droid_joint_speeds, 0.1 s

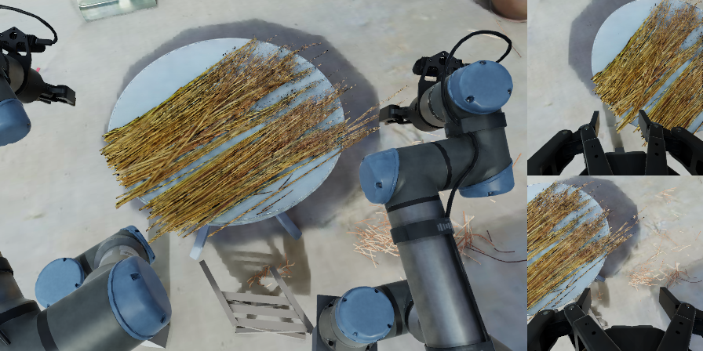R joints -73 -54 -111 -76 82 15, 377 -410 442, 50 0 -87, 0 -100 0, 87. L joints -49 -55 -111 -83 72 38, 382 400 424, 46 -1 -89, -1 -100 1, 55. Camera -173 -137 1090, 51 4 -86, 9 -100 0

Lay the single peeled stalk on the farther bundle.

[0.00, 0.00, 0.00, 0.00, 0.00, 0.00, 0.00, -0.86, -0.17, -0.24, 0.47, 0.34, -0.53, 0.76]
